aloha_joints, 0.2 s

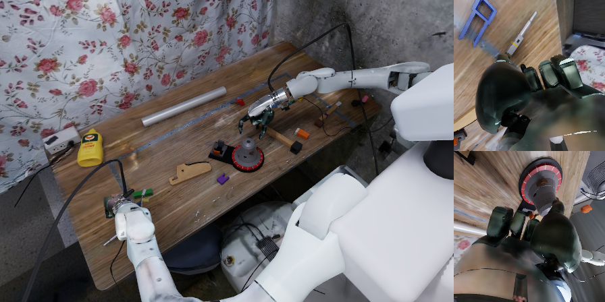R joints -14 -62 -65 -105 0 11 23, 463 -28 129, -38 59 -72, -84 -55 -1, 68, tips 35 -119 246, 38 -202 247, 37 -138 147, 59 -137 142, 72 -143 123. L joints 94 78 -15 -98 35 2 -17, 468 533 66, -2 25 -97, 99 12 1, 34, tips -34 150 231, -32 195 230, -9 153 138, 12 156 132, 27 165 118. Camera -57 482 1002, 47 -35 -81, -59 -80 0
[1.640, 1.370, -0.254, -1.714, 0.614, 0.031, -0.305, 0.36, -0.034, 0.150, 0.231, -0.032, 0.195, 0.230, -0.009, 0.153, 0.138, 0.012, 0.156, 0.132, 0.027, 0.165, 0.118, -0.242, -1.085, -1.143, -1.836, 0.007, 0.193, 0.408, 0.71, 0.035, -0.119, 0.246, 0.038, -0.202, 0.247, 0.037, -0.138, 0.147, 0.059, -0.137, 0.142, 0.072, -0.143, 0.123]

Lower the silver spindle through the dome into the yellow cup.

[1.611, 1.340, -0.240, -1.710, 0.645, 0.017, -0.321, 0.36, -0.034, 0.150, 0.231, -0.032, 0.195, 0.230, -0.009, 0.153, 0.138, 0.012, 0.156, 0.132, 0.027, 0.165, 0.118, -0.242, -1.085, -1.143, -1.836, 0.007, 0.193, 0.408, 0.74, 0.035, -0.119, 0.246, 0.038, -0.202, 0.247, 0.037, -0.138, 0.147, 0.059, -0.137, 0.142, 0.072, -0.143, 0.123]
